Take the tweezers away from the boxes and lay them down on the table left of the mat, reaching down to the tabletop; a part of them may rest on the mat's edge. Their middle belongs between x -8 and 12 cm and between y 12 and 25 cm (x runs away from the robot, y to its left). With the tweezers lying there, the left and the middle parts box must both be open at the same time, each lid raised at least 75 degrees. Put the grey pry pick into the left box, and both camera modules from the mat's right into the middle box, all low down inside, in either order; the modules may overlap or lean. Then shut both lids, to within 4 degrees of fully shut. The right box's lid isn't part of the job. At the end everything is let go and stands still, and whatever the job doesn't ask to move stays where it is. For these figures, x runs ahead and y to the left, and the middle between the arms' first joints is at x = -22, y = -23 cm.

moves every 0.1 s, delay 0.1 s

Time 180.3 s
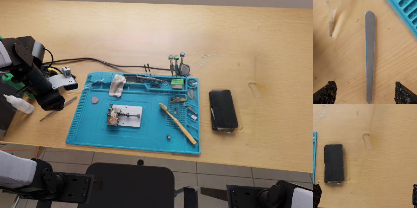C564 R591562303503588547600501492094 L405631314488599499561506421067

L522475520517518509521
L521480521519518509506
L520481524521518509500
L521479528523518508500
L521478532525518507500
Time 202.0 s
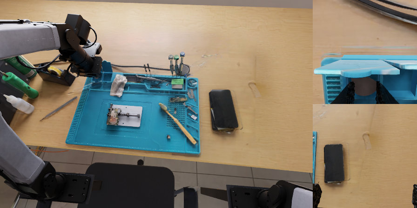C564 R591562303503588547600501492094 L436634345501598520600501490026

L499490496
L499478493
L508466486499500500500
L517456479498501500500
L529457472
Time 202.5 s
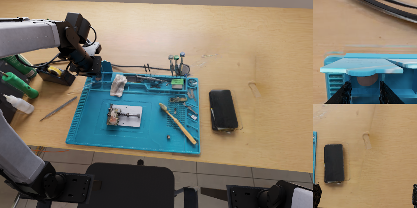C564 R591562303503588547600501492094 L436631344500598518600501491032

L539463470498501499500
L541474467497501499500
L539484468496499500500
L537489469497498500500
L537489472498498500500
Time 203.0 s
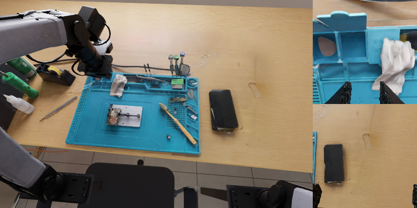C564 R591562303503588547600501492094 L451623336502599515599500485032

L537490472498498500500
L537491472498497500500
L536491474499497500500
L537492475499497500500
L537494475498497500500
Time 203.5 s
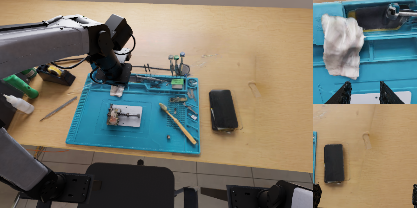C564 R591562303503588547600501492094 L467623327504599512598499482032

L536496475497497501500
L536501474496497502500
L535505473495498502500
L534506472495498503500
L535505474495498503488
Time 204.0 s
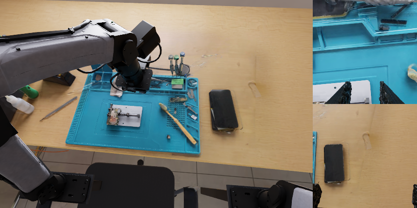C564 R591562303503588547600501492094 L484622319506599511598497480032

L537504476495498502488
L536505476495498502494
L536505478494498503500
L535505479494498503500
L532505481494498503500
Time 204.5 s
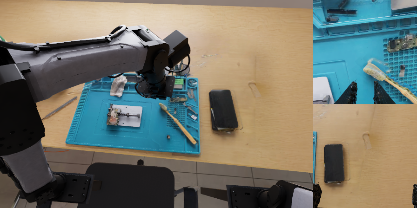C564 R591562303503588547600501492094 L501623314506599509597496478020

L521505481494498503500
L514510482494498504500
L509513484494498504500
L508515485494498503500
L507514485495498503500
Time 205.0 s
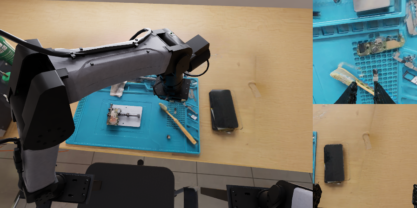C564 R591562303503588547600501492094 L511626313505600508598496478020

L506511485495499502500
L507508486496499501500
L508508487496499501500
L508509488496499501500
L509510488496500501500
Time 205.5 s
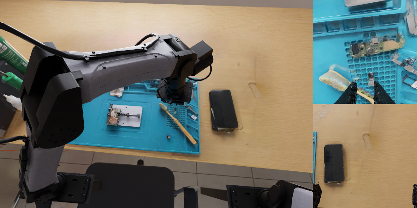C564 R591562303503588547600501492094 L513629312504600506598497479020

L506508487496500501500
L505505488497500501500
L504503488497499501500
L503503489497499501500
L502503489497499501500
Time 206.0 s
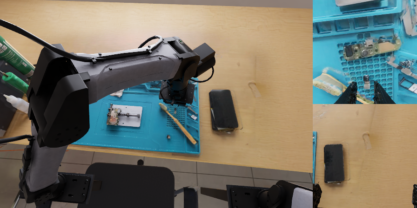C564 R591562303503588547600501492094 L514630311504600505598497479020

L501504488497499501500
L501504489497500501500
L499503492
L497503495
L496503497
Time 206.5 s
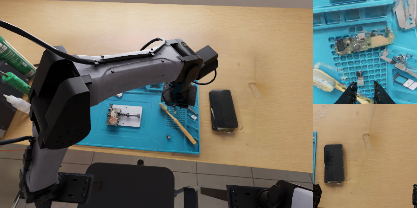C564 R591562303503588547600501492094 L516631309505600504598496479020

L496502498
L496502499
L497502499
L497502500
L497502500
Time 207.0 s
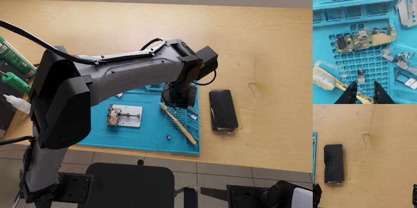C564 R591562303503588547600501492094 L515631309504600503598497479020

L498502500
L498502500
L498501500
L498501500
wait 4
L500507499499499501500
L499513498498499503500
L498517498498499504500
L498517498498499503500
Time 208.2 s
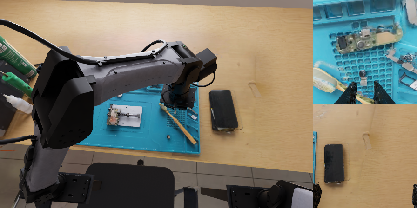C564 R591562303503588547600501492094 L515634308501600501598499479020

L498513499499499503500
L499511499499499502500
L500508500
L500507500
L500508500
L500507500
L500507500
L500507500
L500507500500499501479
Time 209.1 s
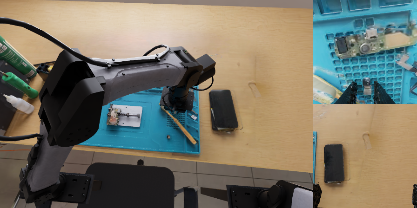C564 R591562303503588547600501492094 L514637307499600499598501479020

L500508500500499501479
L500508500500499501493
L500507500500499501493
L500507500500499501493
L502494502501499499493
L504482503503500496493
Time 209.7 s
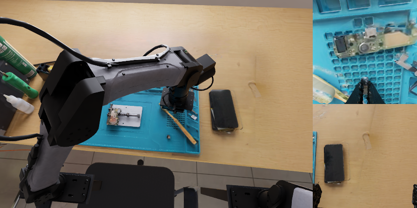C564 R591562303503588547600501492094 L514637307499600499598501480007

L507466505505500493493
L509451506507500490493
L499446508508507490493
L489441510508513490493
L474447510507520492493
L465458512506525495493
L459468517505528497493
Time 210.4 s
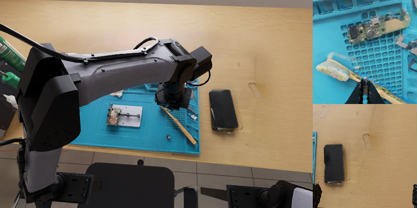C564 R591562303503588547600501492094 L509629307502600501595499469007

L461472520505530498493
L463472522506532498493
L464471523507533497493
L464470524508534498493
L463470527509534498493
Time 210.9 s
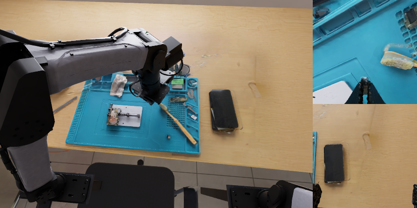C564 R591562303503588547600501492094 L491629313498600498581501442007

L463471529510534498493
L462472530510534499493
L463472531511534499493
L463473532512534498493
L463473532513534498493
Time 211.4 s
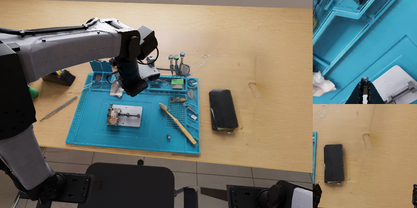C564 R591562303503588547600501492094 L475628320495600498556501417007

L464473535514534498493
L465474537515534498493
L466476537516535498493
L467480535516534498493
L471480534516531498493
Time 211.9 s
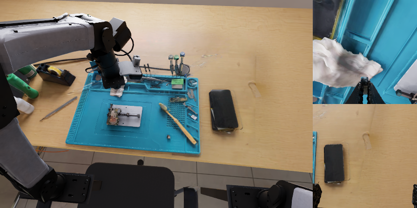C564 R591562303503588547600501492094 L458628328496600503525504403007

L479479532515527497493
L486480531515521497493
L490481529514517497493
L493483526513513497493
L494484524512511497493
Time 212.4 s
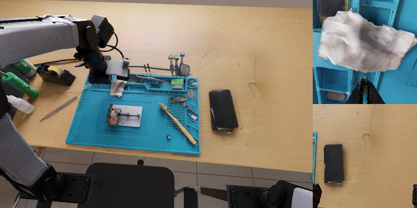C564 R591562303503588547600501492094 L449630335497600509501509400007

L496486522511508497493
L496487520510507497493
L497488519509506497493
L497490518508506498493
L497491518507506497493
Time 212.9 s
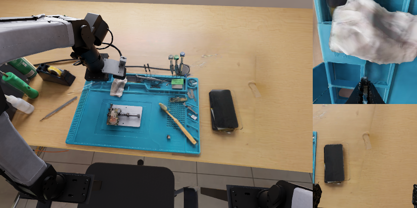C564 R591562303503588547600501492094 L447630339498599512494512401007

L499491516507505497493
L500490515507504497493
L502488514507503497493
L503488512507503497493
L503488512506502497493
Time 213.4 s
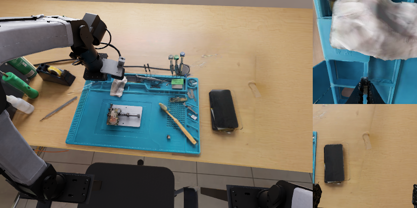C564 R591562303503588547600501492094 L445631340498599513491513401007

L503488512506502497493
L502488510506502497493
L502488509505501497493
L502489507504501498493
L502490505503500499493
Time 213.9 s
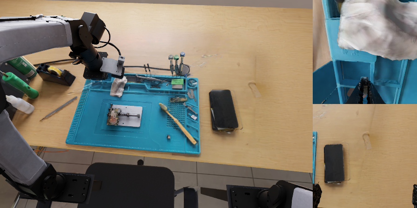C564 R591562303503588547600501492094 L445631342500599515490515402007

L502490504503500499493
L502490504503500499493
L502491504503500499493
L501494503
L501497502
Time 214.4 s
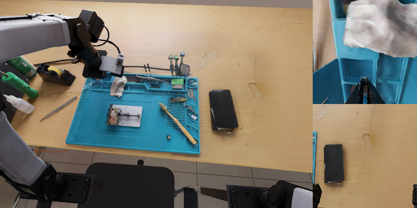C564 R591562303503588547600501492094 L446628342501598517490517402007

hold
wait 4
L500507503498499501493
L499515505497499501493
L499521505495499501493
L498530501492499502493
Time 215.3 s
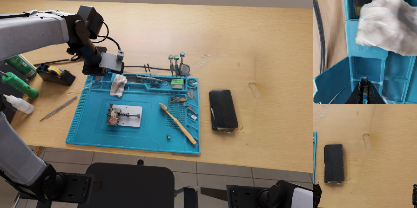C564 R591562303503588547600501492094 L446626345502598520490521403007

L496535498490499503493
L496534497491499503493
L495527496493499502493
L495522495494499502493
L495518496495499502493
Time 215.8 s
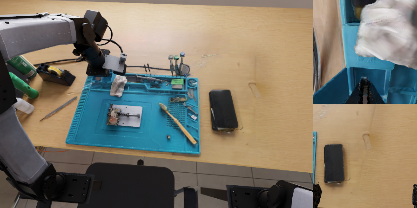C564 R591562303503588547600501492094 L447632346501599516490516402007

L496518495495499502493
L496518495494499502493
L496518495494499502493
L496515495495499501514
L497509496497499501506
L498489496
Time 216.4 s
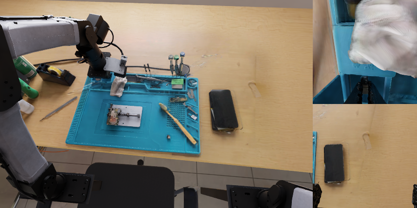C564 R591562303503588547600501492094 L446636346500599513490513401012

L499475494
L506462486499494500500
L512451476498489500500
L520452466497482500500
L528456460497478500500
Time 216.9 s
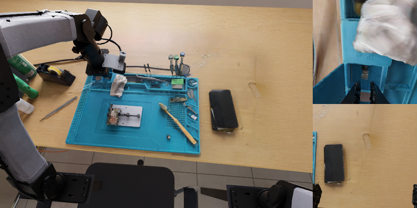C564 R591562303503588547600501492094 L447630344500599512497512401013

L523469465497482500500
L521481463496480501500
L521487463496477501500
L517489466497479501500
L521491462497479502500
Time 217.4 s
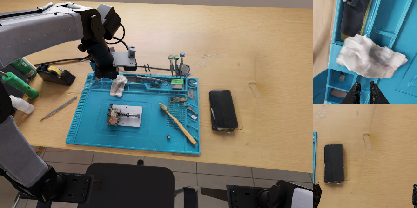C564 R591562303503588547600501492094 L459622335500600510518509402013

L521493459496477502500
L516494463496479502500
L518495461497478502500
L519495460497476501500
L516494464498479501500
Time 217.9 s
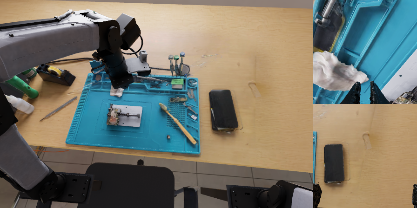C564 R591562303503588547600501492094 L469623325500600506540506409013

L519493463498479501500
L520494462497477500500
L516494466497479500500
L518495463497478500500
L519495461497476500500
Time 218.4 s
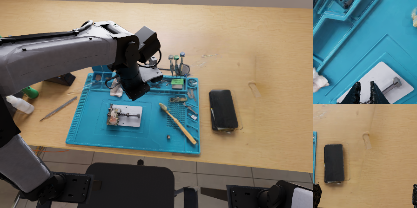C564 R591562303503588547600501492094 L480624315500600505560504420013

L516495464497480500500
L519496461497479499512
L520497461497477499512
L516497466497479499507
L520498465497478499500
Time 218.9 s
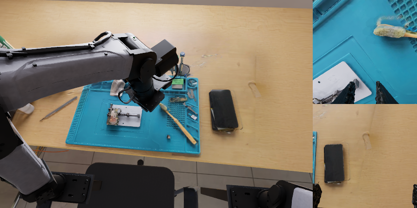C564 R591562303503588547600501492094 L491624305501600503577501436024

L522499465498476499500
L519499470498479499500
L522500469499480499500
L522500474499479498500
L524501476500480498500
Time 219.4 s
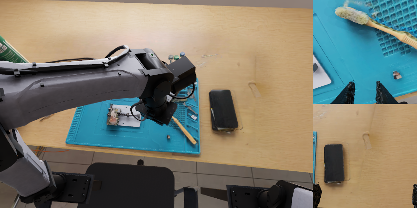C564 R591562303503588547600501492094 L499624293502600501589499455025

L519501482500485498500
L516505488500488498500
L513508491501490499500
L512510491501492499500
L511510490501494499500
